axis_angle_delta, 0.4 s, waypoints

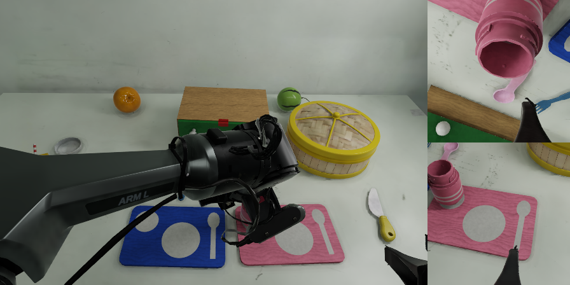R 184 -251 169, 80 21 -57, 25 -97 -1, 60. L 326 -26 120, 48 6 -88, -39 91 -16, 40. Camera 12 19 520, 74 -1 -67, -1 -100 1

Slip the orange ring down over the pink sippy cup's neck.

right position: 0.0 0.0 0.0
left position: 2.8 6.0 0.3; rotation: -0.54 0.01 0.84 34.0; gripper: 4.0
